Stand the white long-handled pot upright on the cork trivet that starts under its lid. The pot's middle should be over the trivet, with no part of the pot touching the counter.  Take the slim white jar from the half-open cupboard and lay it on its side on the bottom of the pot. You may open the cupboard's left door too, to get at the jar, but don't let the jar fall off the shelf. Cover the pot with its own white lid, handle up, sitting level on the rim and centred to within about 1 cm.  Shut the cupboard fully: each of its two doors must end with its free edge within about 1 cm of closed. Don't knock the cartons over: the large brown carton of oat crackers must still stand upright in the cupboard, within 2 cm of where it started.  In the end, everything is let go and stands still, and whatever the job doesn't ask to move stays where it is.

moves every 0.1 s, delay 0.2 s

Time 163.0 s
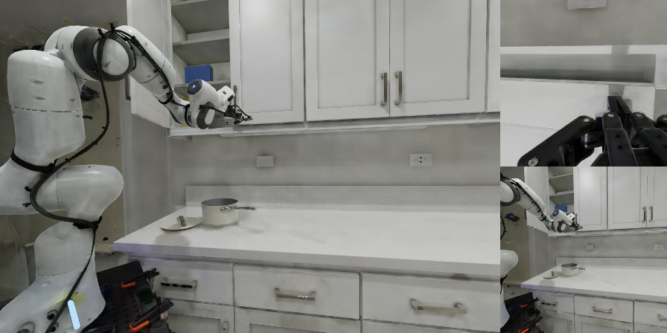C502 R483448520540520589409500541000e406436368

hold
R489499490
R478498480499500501500
R469497470
R475499473498501501500
R474501470497501501500
R471502468497500501500
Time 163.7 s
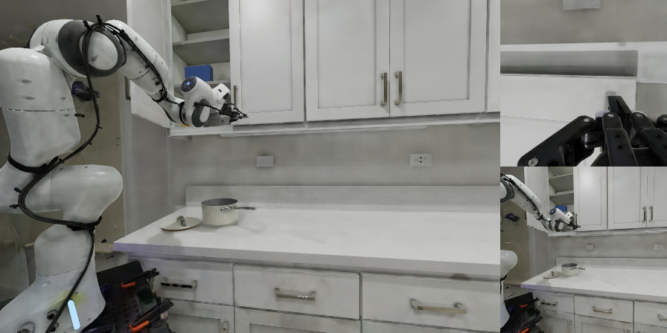C502 R477446515539521590409500540000e402436363

R467502464496500501500
R473503470497500501500
R472503468497501502500
R470504467497501502500
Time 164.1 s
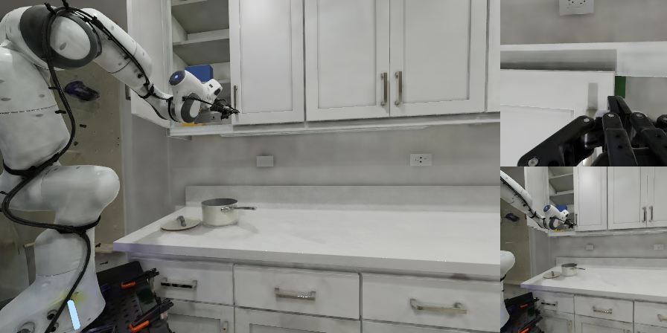C502 R469445508539523589408500540000e394436355

R466504464496501502500
R473505470497501501500
R472504468497501501500
R471505466497501501500
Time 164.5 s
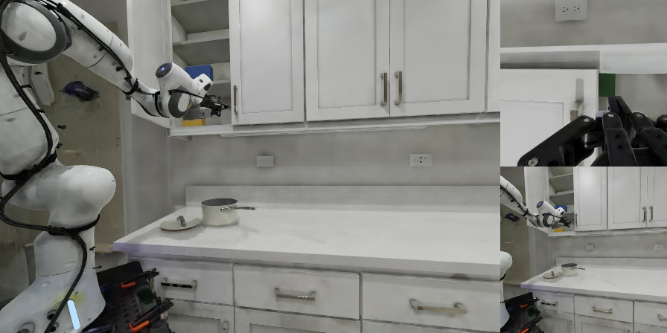C502 R460444499538525589408500540000e385437346

R468505464496501501500
R474505470497501501500
R473504468497501501500
R471505467497502501500
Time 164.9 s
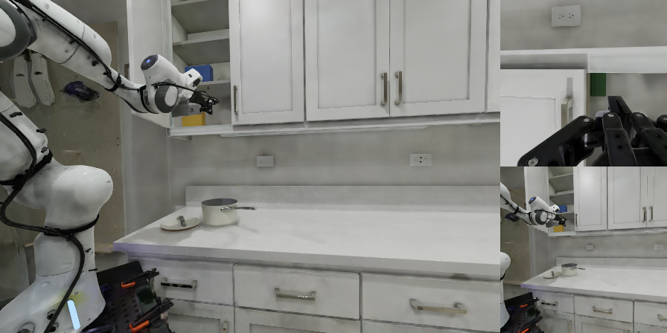C502 R451443491538528588408500539000e377441336

R468504465497502502500
R474504471497502501500
R474504469497502501500
R473504468497502501500
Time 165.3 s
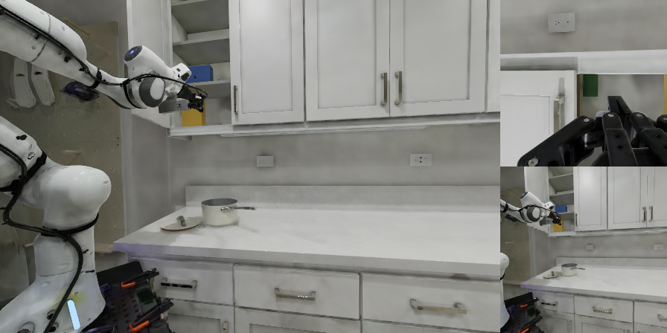C502 R443442482537530588408500539000e370448327

R469504466497502501500
R475504472497502501500
R474504471497502501500
R473504469497503501500
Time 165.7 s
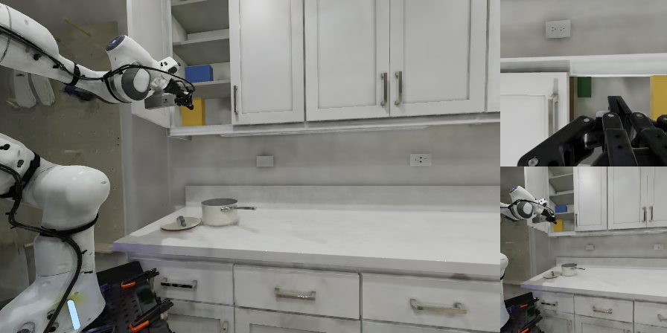C502 R434441474536533587408500538000e363456319

R470504467497503501500
R476503473498503500500
R475503472498503500500
R473504471498502501500
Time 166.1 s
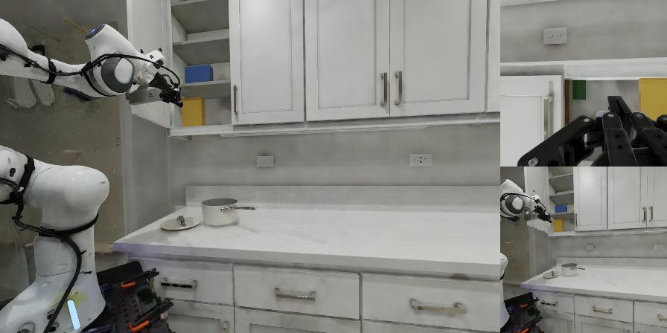C502 R425440465536535586408500538000e358466312

R469503469497502501500
R475503475498502501500
R473502475498502501500
R471503474498502501500
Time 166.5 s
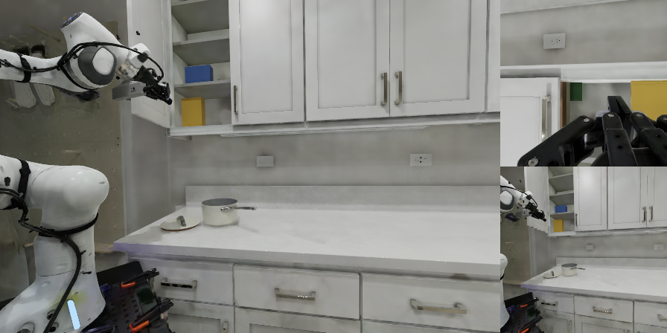C502 R417440456536537586408500539000e354476307

R467502472497501502500
R473501478
R469500478498501502500
R464500480
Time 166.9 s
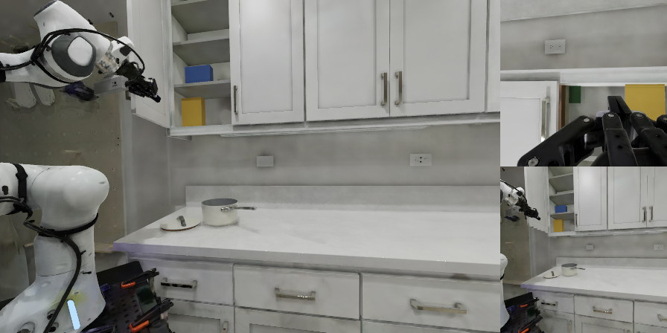C502 R410440447537540584408501540000e352486303

R457499479498501502500
R463499485
R459502492499503502500
R455506499500505502500
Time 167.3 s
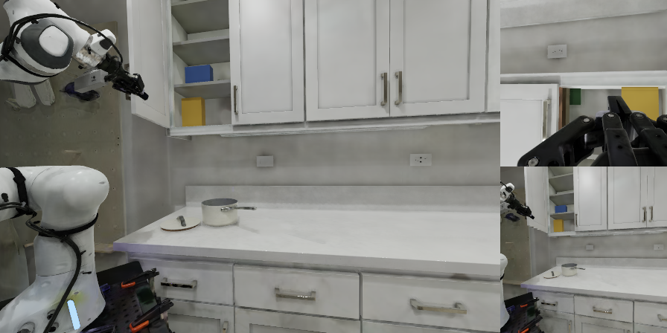C502 R401440439539541583409501542000e349495301

R449509504500508501500
R460507505500507501500e487509505
R462509509501509500500e485506507
R461511514501510500500
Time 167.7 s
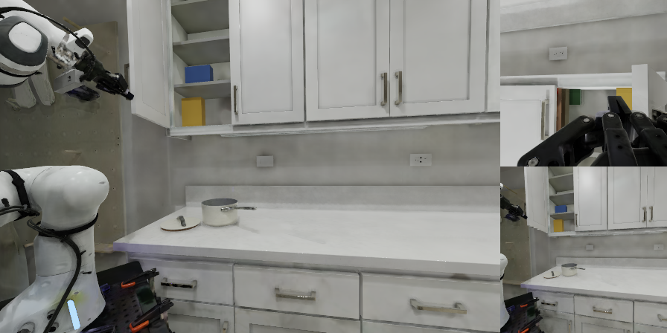C502 R390441436543540581412501547000e346502301

R457513518501512500500
R464511516500510500500
R469510523501512499500e482489513
R471510532503513498500e478483517
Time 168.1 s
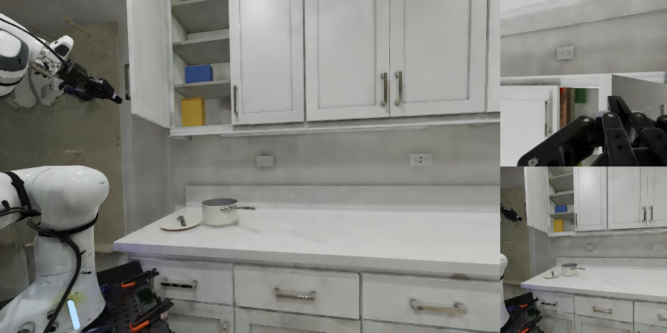C502 R379444438552538577417500556000e343505302

R471511538503514497500
R487508546504513496500
R504503552504511495500e471467528
R519500556505510494500e472463530
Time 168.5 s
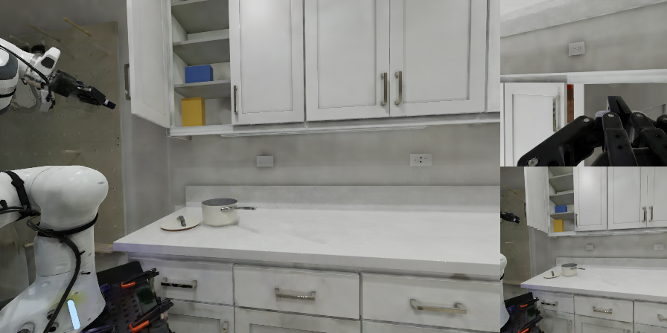C502 R370448443562533571425499566000e338505305

R516501546502505496500
R523504536501501498500
R531505527500497499500
R540505521501496499500e509474500
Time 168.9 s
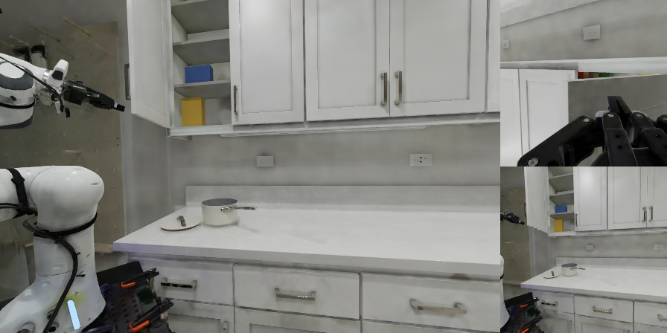C502 R374447453572524565433500574000e330501311

R535505517500496499500e511475498
R537506517500495500500
R539508518499494500500
R544508518500494500500
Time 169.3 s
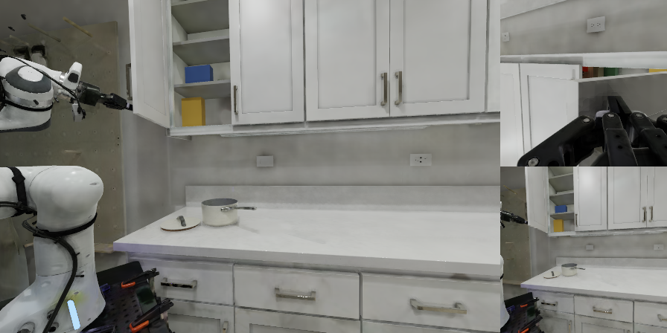C502 R384446456572521566433500574000e331497312

R536508517499495500500
R538507519498495499500e505470507
R541504521497495498500e503465512
R547503523497494498500
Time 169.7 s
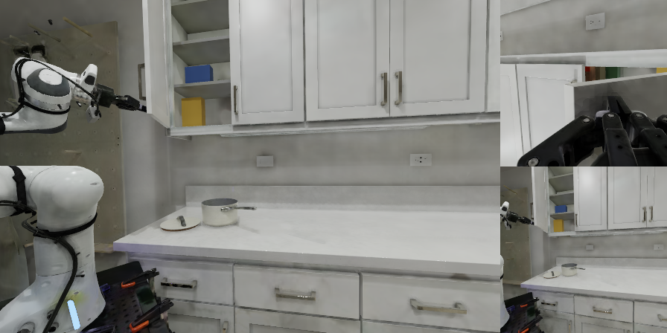C502 R395447458570519569430497572000e333493311

R539504521497495499500
R541504523497495500500
R543503525497495499500
R547502527497494499500
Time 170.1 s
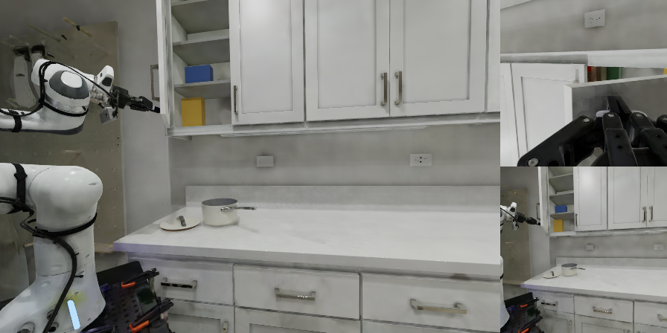C502 R406447461567519572427498569000e334486313

R540503524497495499500
R542503527497495499500
R542502530498495499500
R546500533498495499500
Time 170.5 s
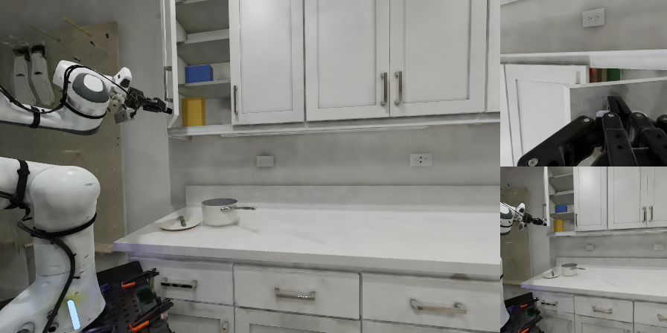C502 R417448466564519574425498566000e335476318

R540499529498496499500
R541498533497496499500
R542497537498495499500
R545496540498494498500
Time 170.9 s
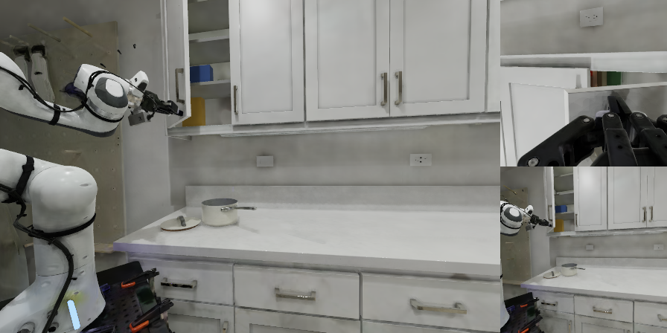C502 R426449471561519577422498563000e338465326

R540497535498495498500
R541497538498495499500
R541497541499495499500
R542496544499495498500
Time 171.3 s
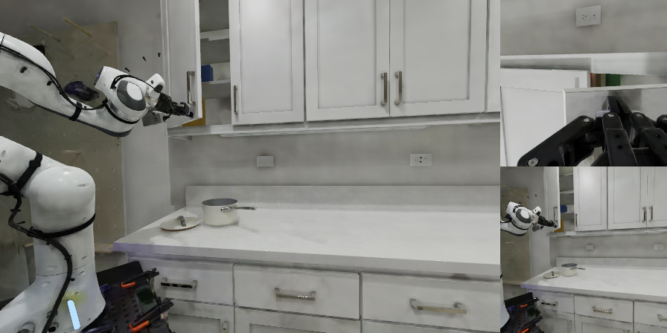C502 R435449479558520579420498559000e344453334

R537497537499496498500
R537497540499496498500
R537497543499495498500
R538496547500495497500
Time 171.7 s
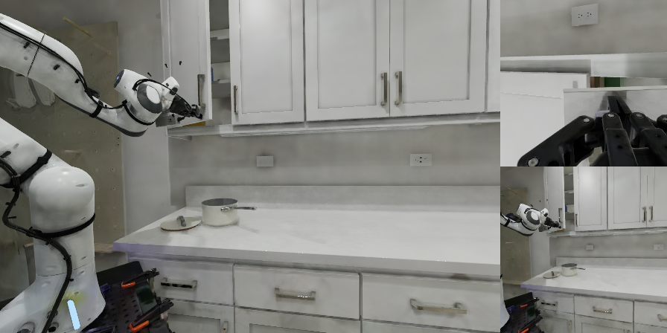C502 R443449488555521581417498556000e352444344

R533496541500495497500
R532497544500495497500
R531497547500495497500
R530496549500495498500
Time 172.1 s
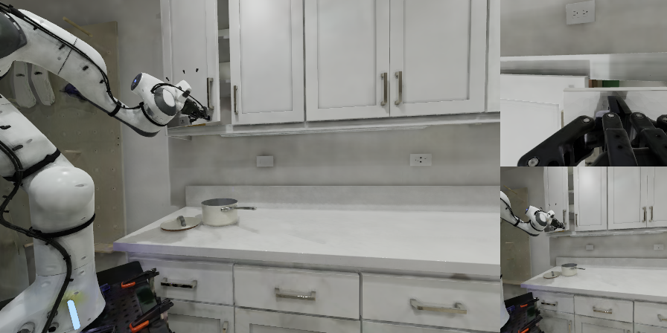C502 R449449498552521583415498553000e361437354

R527496543501495498500
R524496541501495498500
R521497538501496497500
R518497535501496497500
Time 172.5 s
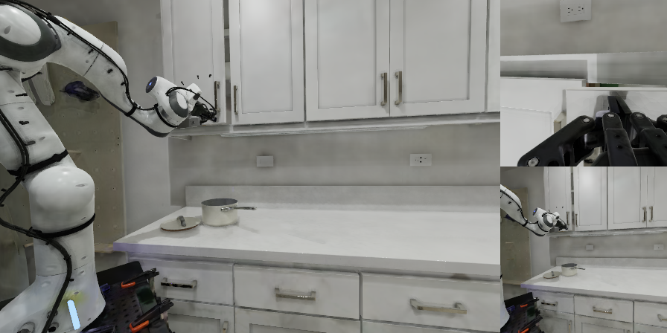C502 R455449508549522584414498550000e370434363

R515497531501496497500
R513497527501497498500
R512497524501497498500
R511498521501497498500
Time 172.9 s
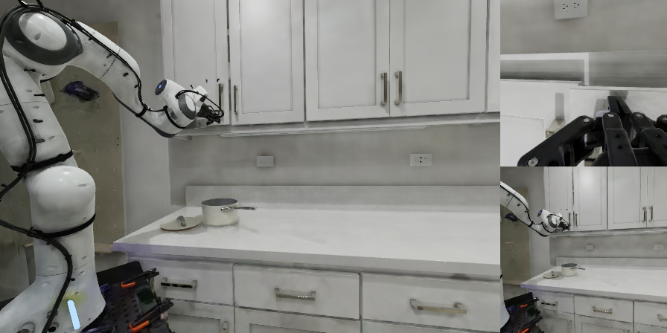C502 R458449516547522586412499548000e376433369

R511498519501498498500
R511498518501498498500
R511498518501498498500
R509498516501498498500
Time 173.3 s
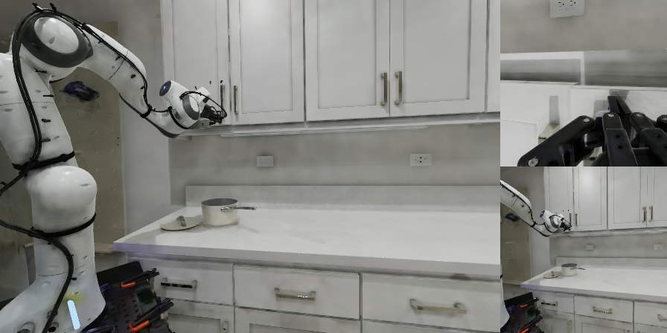C502 R460449520546522586412499547000e379432372

R508499513501498498500
R508499510501498498500
R507499508
R507498507
